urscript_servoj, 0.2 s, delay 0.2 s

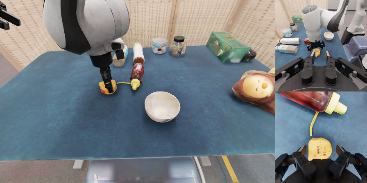R joints 24 37 18 -109 -18 141 77, 453 159 33, -4 -4 -100, -93 -36 5, 85. L joints -3 1 43 -127 -42 87 95, 404 368 295, 5 -82 -57, -100 -7 2, 30. Camera 105 -5 357, 69 8 -72, 9 -100 -3
servoj([0.4259, 0.6482, 0.3189, -1.9080, -0.3065, 2.4528, 1.3469]) # right
rq_move(0) # right
servoj([-0.0461, 0.0151, 0.7514, -2.2143, -0.7291, 1.5256, 1.6513]) # left
rq_move(165) # left

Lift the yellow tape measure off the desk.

servoj([0.4367, 0.6736, 0.3066, -1.9001, -0.3175, 2.4741, 1.3573]) # right
servoj([-0.0461, 0.0151, 0.7514, -2.2143, -0.7291, 1.5256, 1.6493]) # left
